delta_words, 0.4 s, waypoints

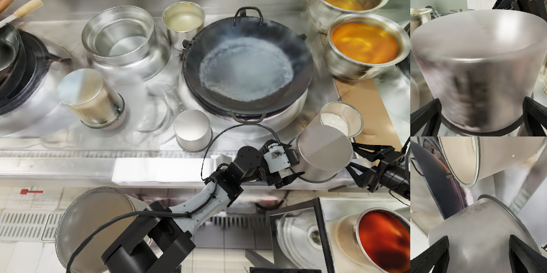R 377 526 179, -45 49 75, 7 86 -51, 61. L 228 551 175, 95 16 25, 26 1 -97, 81. Camera 709, -4 91 42, 100 5 0

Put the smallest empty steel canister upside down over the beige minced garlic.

R left 38 up 54 away 6 tipaway 4 ccw 5 tipleft 6 open 1 L right 4 up 44 near 10 tipright 3 close 3
